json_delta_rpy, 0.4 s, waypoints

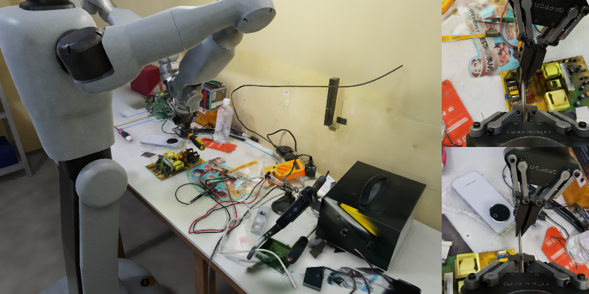R 380 39 128, 32 52 -79, 95 -18 26, 5. L 390 78 121, -9 -47 -88, -98 19 1, 5. Camera -217 -922 684, 54 68 -49, 78 -62 0

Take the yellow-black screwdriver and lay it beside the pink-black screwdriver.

{"right": {"position": {"x": 0.0, "y": 0.2, "z": 0.2}, "rotation": {"roll": 0.1, "pitch": 0.0, "yaw": 0.0}, "grip": 0.35}, "left": {"position": {"x": -0.1, "y": -0.1, "z": 1.0}, "rotation": {"roll": 0.1, "pitch": 0.0, "yaw": 0.0}, "grip": 0.00}}
